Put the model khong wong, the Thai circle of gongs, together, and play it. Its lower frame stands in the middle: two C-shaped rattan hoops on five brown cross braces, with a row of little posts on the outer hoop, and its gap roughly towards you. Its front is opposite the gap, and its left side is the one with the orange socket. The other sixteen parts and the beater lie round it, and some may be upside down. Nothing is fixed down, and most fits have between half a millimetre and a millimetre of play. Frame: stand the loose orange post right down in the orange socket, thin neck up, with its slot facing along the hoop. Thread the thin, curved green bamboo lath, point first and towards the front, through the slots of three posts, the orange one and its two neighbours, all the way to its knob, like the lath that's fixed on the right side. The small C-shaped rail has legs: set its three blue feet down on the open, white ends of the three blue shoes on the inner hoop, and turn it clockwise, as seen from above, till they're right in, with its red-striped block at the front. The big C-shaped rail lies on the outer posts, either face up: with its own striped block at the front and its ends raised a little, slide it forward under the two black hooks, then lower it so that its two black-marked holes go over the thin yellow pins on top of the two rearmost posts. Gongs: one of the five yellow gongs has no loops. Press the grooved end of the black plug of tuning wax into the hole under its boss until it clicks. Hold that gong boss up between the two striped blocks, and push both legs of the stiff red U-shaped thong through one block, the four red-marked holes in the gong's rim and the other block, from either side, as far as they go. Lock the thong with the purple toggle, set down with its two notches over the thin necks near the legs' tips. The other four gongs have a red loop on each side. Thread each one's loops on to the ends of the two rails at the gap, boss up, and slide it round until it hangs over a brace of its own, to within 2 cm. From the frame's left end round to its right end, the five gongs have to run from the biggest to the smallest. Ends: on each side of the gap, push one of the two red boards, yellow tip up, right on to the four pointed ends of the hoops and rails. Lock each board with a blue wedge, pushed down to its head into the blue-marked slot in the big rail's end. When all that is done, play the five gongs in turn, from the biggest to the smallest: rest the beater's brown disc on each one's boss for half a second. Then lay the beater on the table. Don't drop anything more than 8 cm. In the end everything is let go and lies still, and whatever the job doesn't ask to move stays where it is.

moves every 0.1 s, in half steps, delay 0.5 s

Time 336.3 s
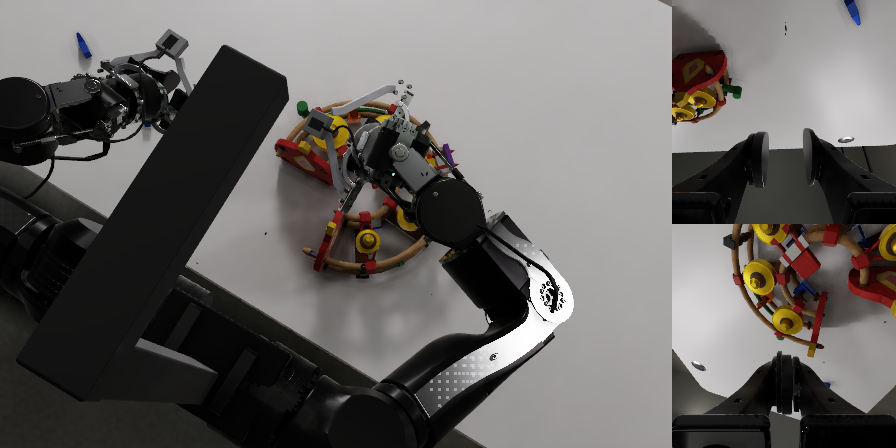C578 R509748331485585551453540421000e550715272 L451751349534582546419500559032e383695309

R426612481488512507500e407582468
R434602483488510507500e408574466
R433600481488512512500
R456580496491508508500
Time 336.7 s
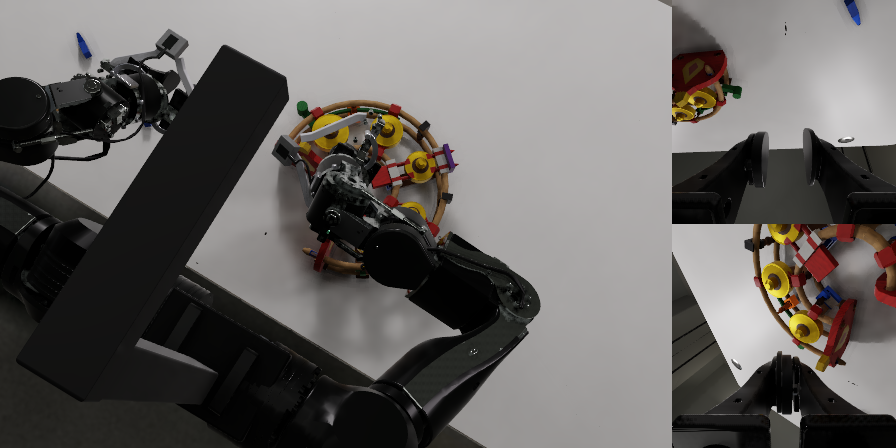C578 R500762330502575566448557436000e541726270 L451751349534582546419500559032e383695309

R478560513493504504500
R496532521e462516490
R503516521e467516487
R499508510
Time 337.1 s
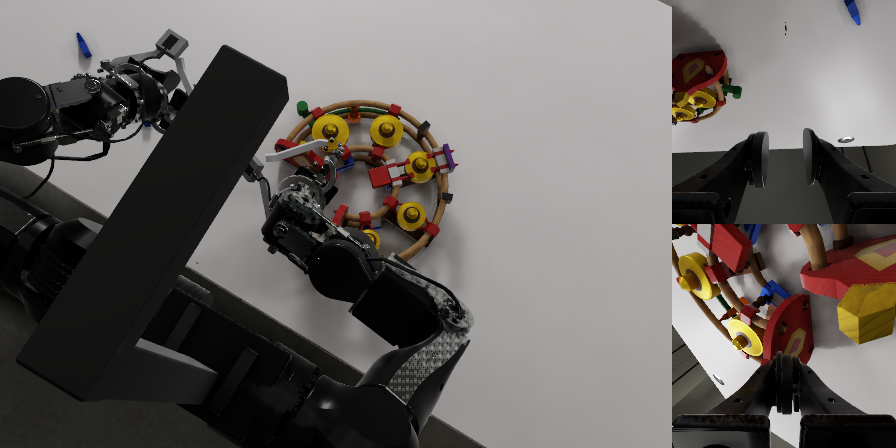C578 R488782328503579561441551437000e527737267 L451751349534582546419500559032e383695309

R497504502
hold
hold
hold
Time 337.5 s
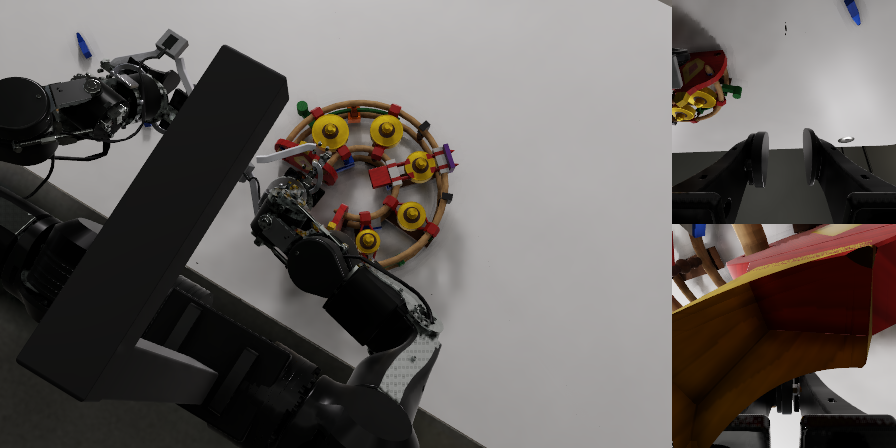C578 R486790331503581559440549437000e520741265 L451751349534582546419500559032e383695309

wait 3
L508500502499504503492
L517500502498508504492
L542500508495516507495
L557500511494524513500
L588498516492532514500
L606498519490538515500
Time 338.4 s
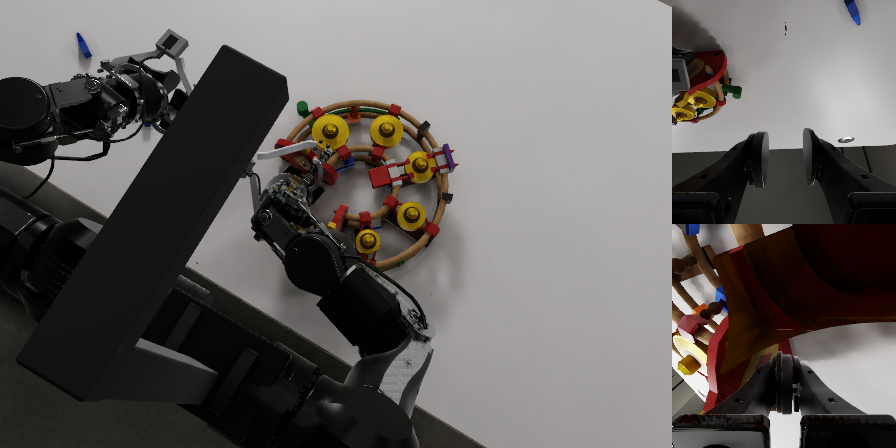C578 R485791331503581558439548437000e518742265 L451752349532583545420499560029e384697310

L620498523490542515500
L622500522489542518500
L618508519489544520500
L617512518489544520500
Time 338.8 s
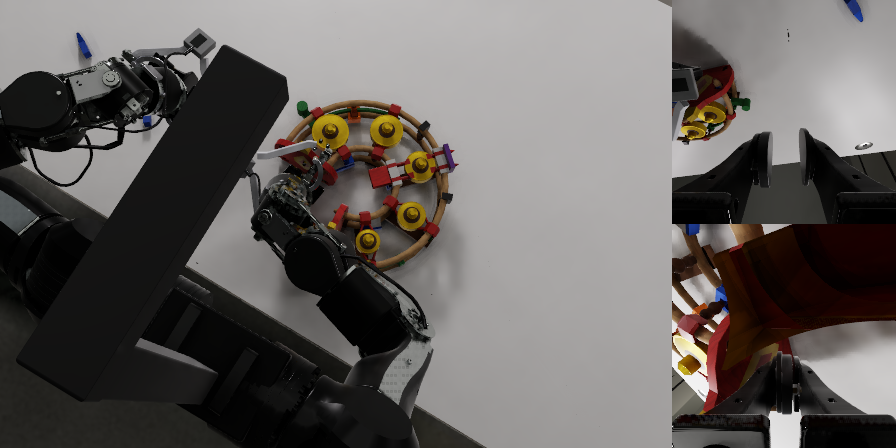C578 R485791331503581558439548437000e518742265 L458754349527590534430494572024e393707316

L613522515489542520500e635476549
L611530512487540521500e638466538
L600542516492538521500
L597552515492536518500
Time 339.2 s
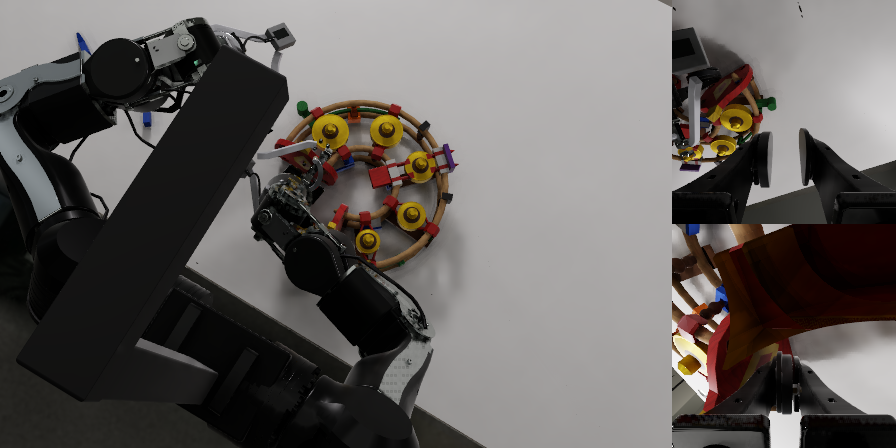C578 R485791331503581558439548437000e518742265 L478757352520596518456493589024e416716329

L574568503493526516500
L553576499495516512500
L527572496497508506500
L509566492
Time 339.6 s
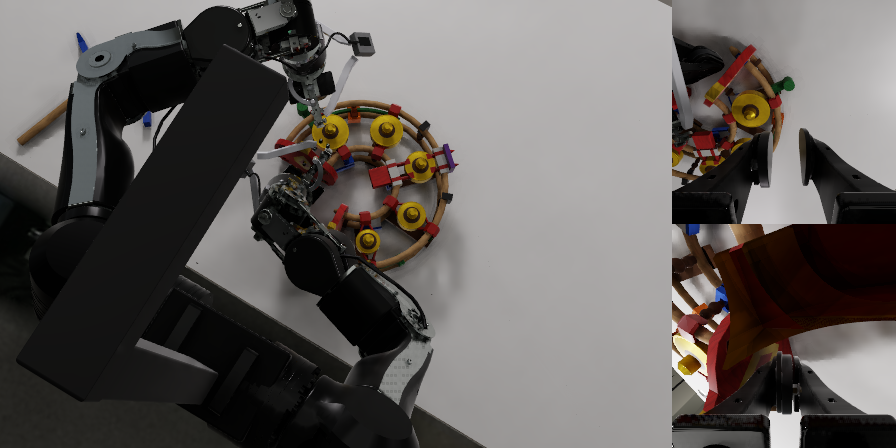C578 R485791331503581558439548437000e518742265 L497765356508600505484496599024e441715335

L502548492
L497532495
L501512497498502501476
L500502500498502501476
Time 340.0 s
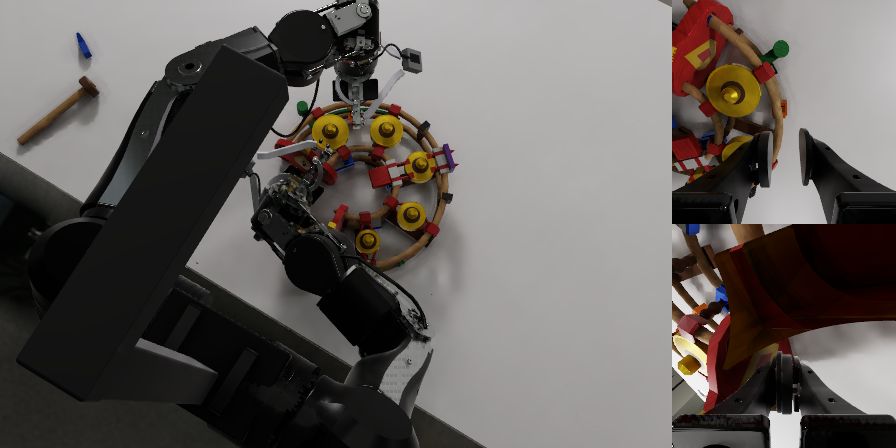C578 R485791331503581558439548437000e518742265 L507779357500600501498499600024e461715332

L498502501501500502490
L499504503503500501491e503510494
L499504503503502501491
L498504501
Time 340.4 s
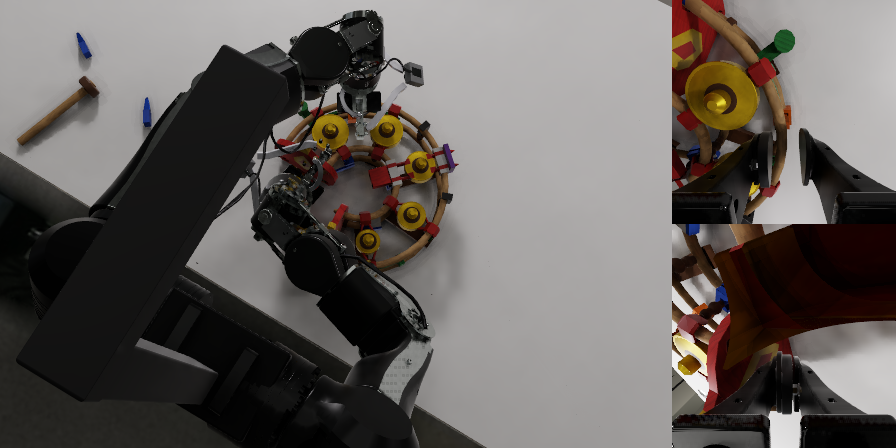C578 R485791331503581558439548437000e518742265 L508786356500600499499501600010e466717328

L499504503
L499504503
L499504503
L499504503
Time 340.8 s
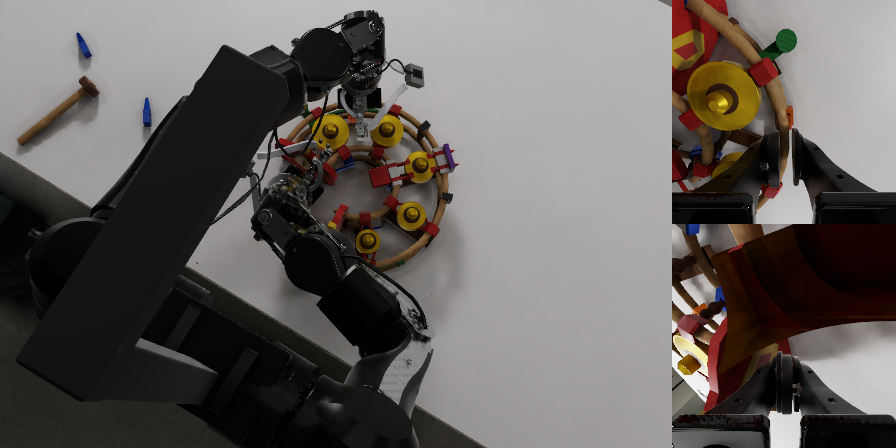C578 R485791331503581558439548437000e518742265 L508786356499600499499501600010e467718328

L499504503
L499504503
L499504503
L499504503
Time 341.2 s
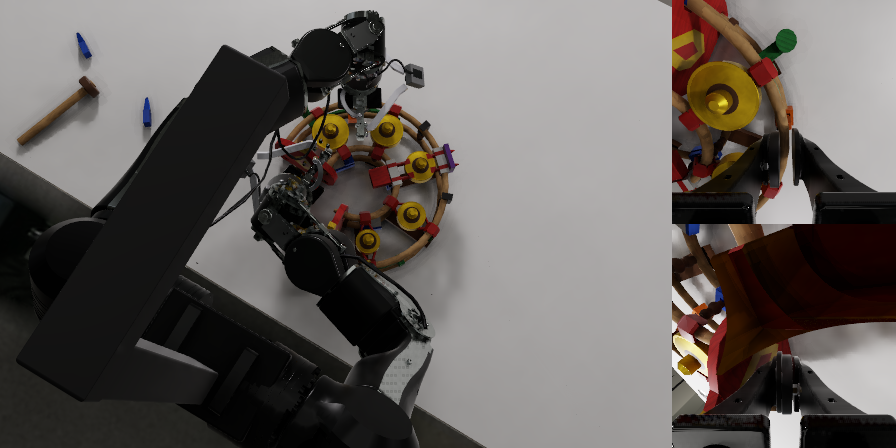C578 R485791331503581558439548437000e518742265 L508786356499600499499501600010e467718328

L499504503
L499504503
L499504503
L497502502502498499491
R500502500500498500500 L493500500
L487502498500496500491
R501502497499496498500e493508488 L485502497
Re492508486 L482502497498496501491
R495502496501498502500 L478504494499494503491
R493500500501494502500 L475504494499494503491
R497500499 L475504494498496504491
R500500500502496499500 L475504494498496504491
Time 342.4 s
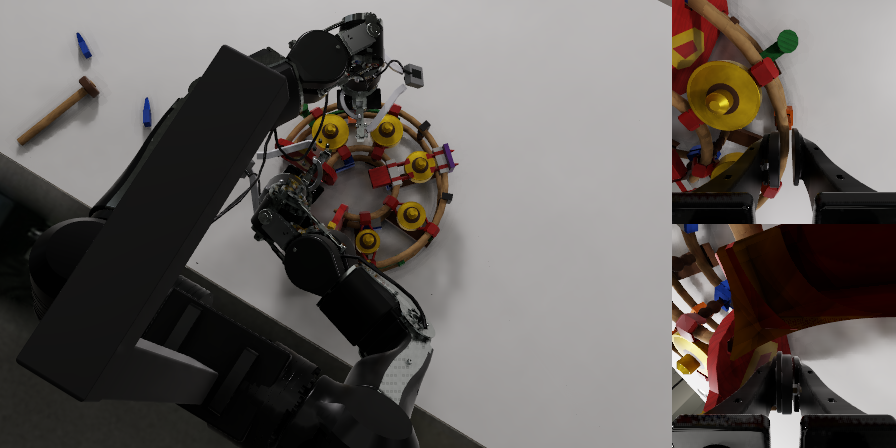C578 R486791332503581559441549436000e518742264 L508785356500600501497499600010e464719328

R500500500502496499500 L475504494498496504491
L477504493498496504491
R499498503502494499500 L478504494496498505491
Re493506492 L481504495496500505491
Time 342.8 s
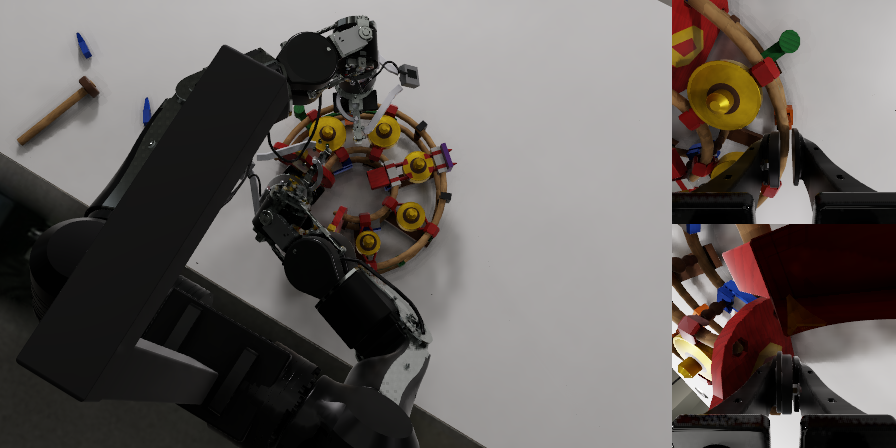C578 R485791331501581558441547435000e517743263 L506785355501600502493498600010e461721329

Re492506491 L484504496
L485504497
L486504496
L487504498
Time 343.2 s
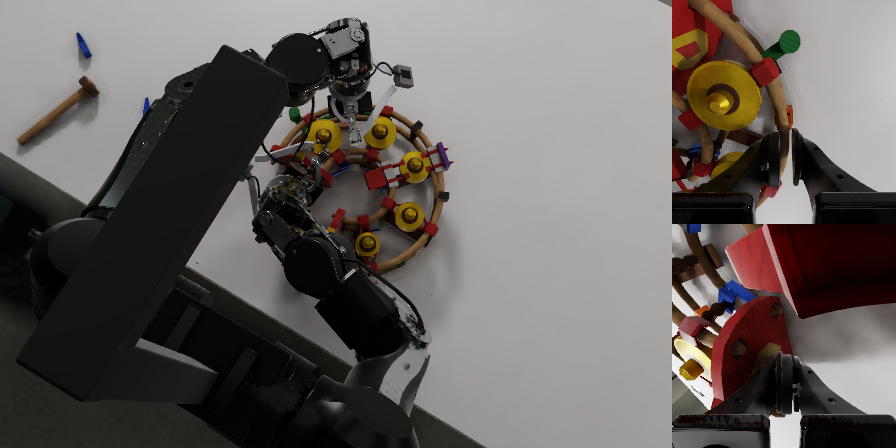C578 R484791331499581558442547434000e517743263 L504785354501600502490499599010e458721329

L487504498
L492502498
L493502500
L493502500
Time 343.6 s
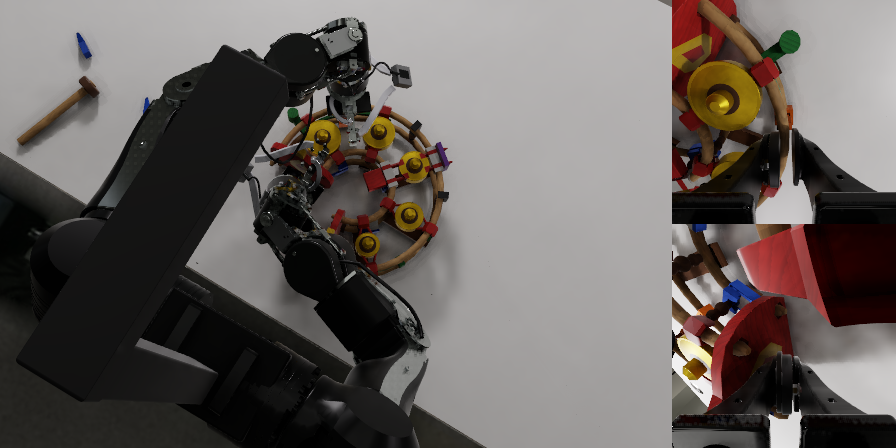C578 R484791331500581559443548433000e517743262 L504785354501600501490499599010e457722329

L493502500
L495502499
L493502500
L496502500
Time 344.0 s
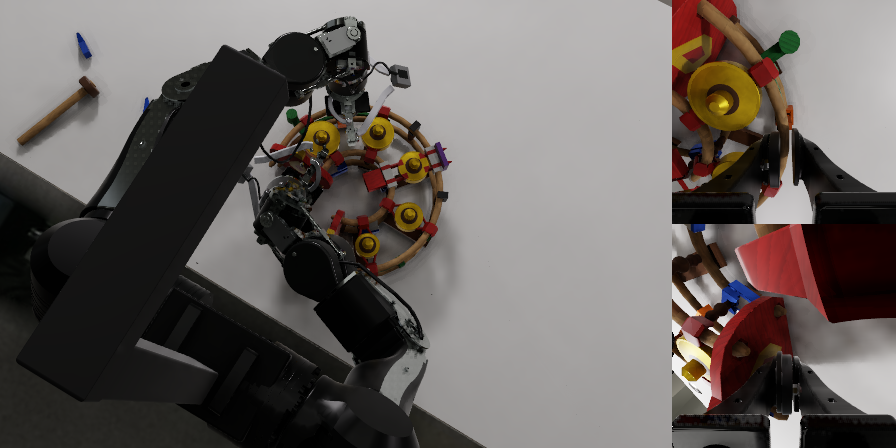C578 R484791331499581559443548433000e517743262 L503785354501600500490500599010e457722329

L496502500
L496502500
hold
hold
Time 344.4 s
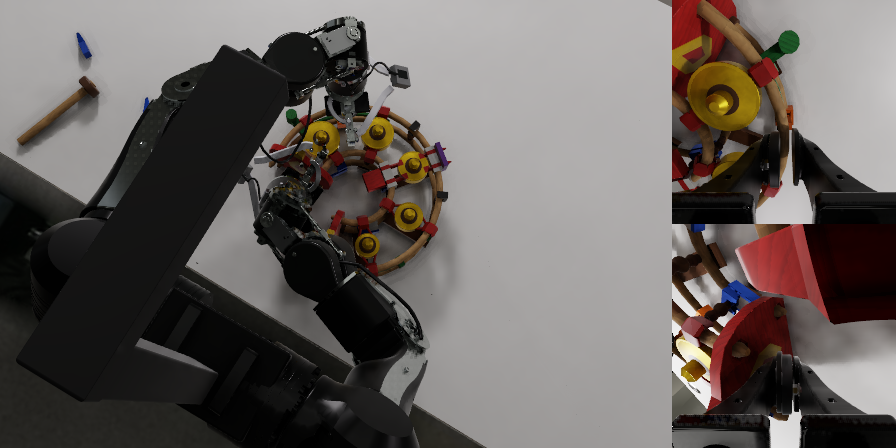C578 R484791331499581559444548433000e516743262 L503785354501600500490500600010e457722329

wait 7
R502500503 L495502499
R503502505 L495502499502502503491
R504500507 L492504498
R504500507 L492504498
R505500509 L494504497
R505498509 L494504497
R505496509 L494504497
R507496508 L492504498
R507496508 L493504500
R507496508 L493504500
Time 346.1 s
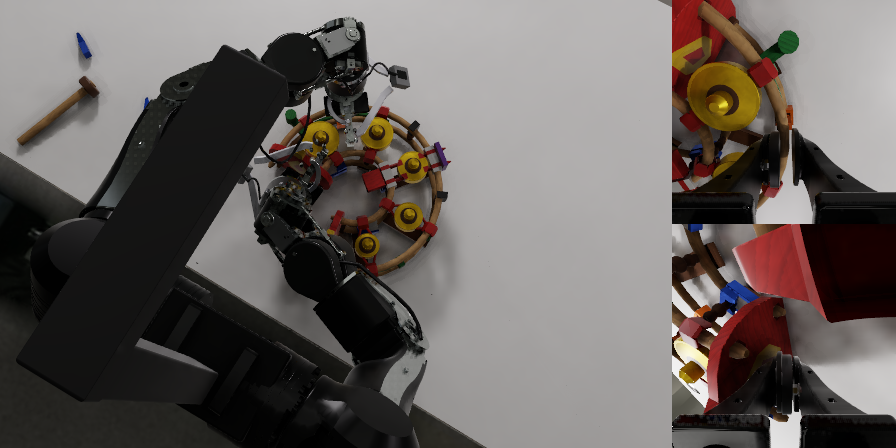C578 R484792331498581558444547432000e516743262 L503785354501600500490500600010e457722329

R507496508 L494504497
R507496508 L495502499
R507496508 L492504498
R507496508 L492504498
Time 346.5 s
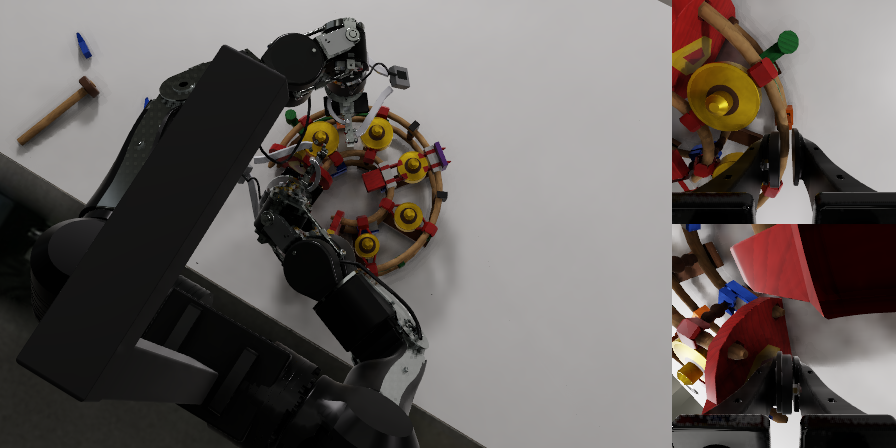C578 R484792331498582558444547432000e516743262 L503785354501600501490500600010e457722329

R507496508 L493504500
R507496508 L493504500
R507496508 L494504497
R507496508 L496502498
R507496508 L495504499
R500492496500502500500 L495504499
R492486482500500500500 L495502496
R488466463500498500526 L499500498501502502491
R480454447499498503526 L503498501502500499491
R489424453505494504518 L503498501502500499517
R498398469511490507500 L503500501500500500517
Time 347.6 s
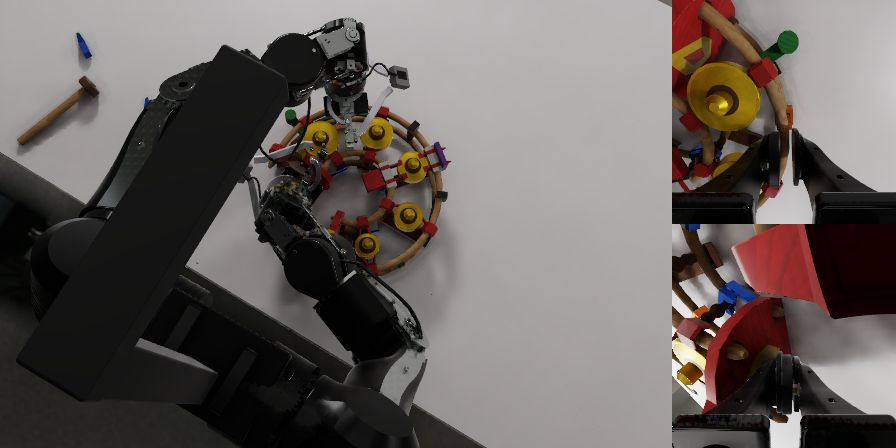C578 R484792331498582557443546432000e517743262 L503785354501600501490499600010e457722329

R512390477526482513500 L507486505501498497512
R523396475536476514500 L518468508502496492500
R537418464543472514500 L515440510507496489507
R542432461549470516500 L514418513512496488507
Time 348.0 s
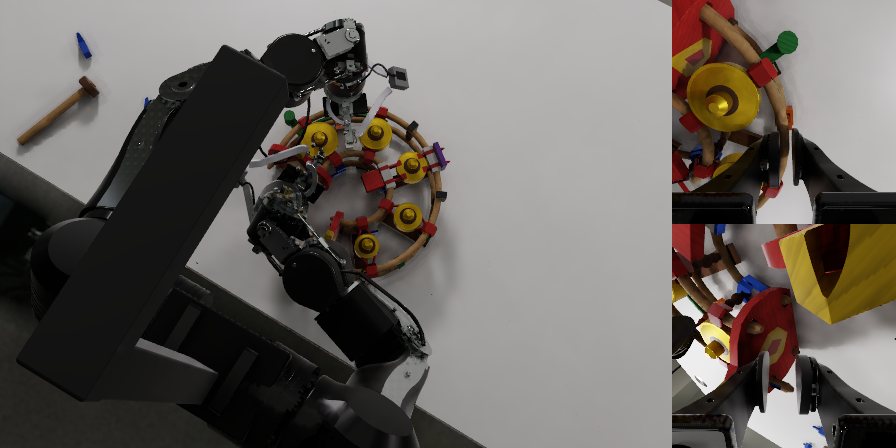C578 R483780326499580560444550434025e519744259 L502785353499600500491500600014e456722329

R552454454549470513500 L486416515529500483500
R553470448549468513500 L461424516546504480500e392470526
R554484445547468512500 L436444514553512480500e375472515
R559494447547468512500 L427456517557520483500
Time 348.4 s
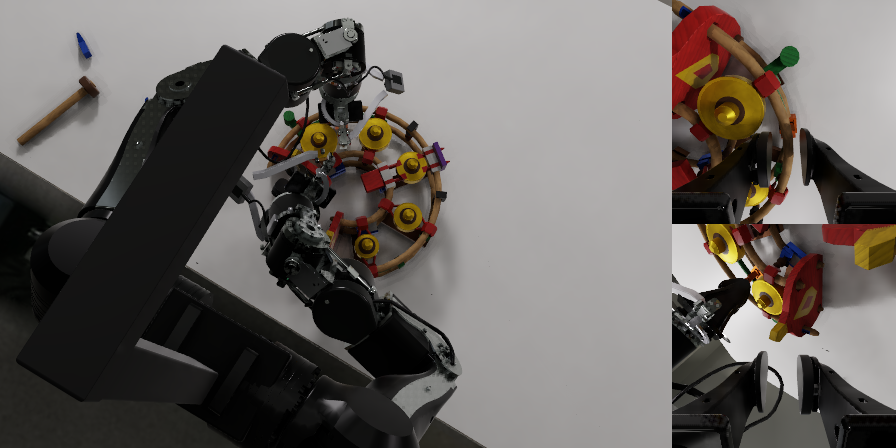C578 R485758323481560577447560440026e531741250 L500782352496600499492501600029e452721331

R559506450547468512500 L425466511553528483500
R558510452545470513500 L423478503548534486500
R549510460540474514500 L419484503542540492500e375490453
R542508469539476515500 L418488502537546497500e378482442
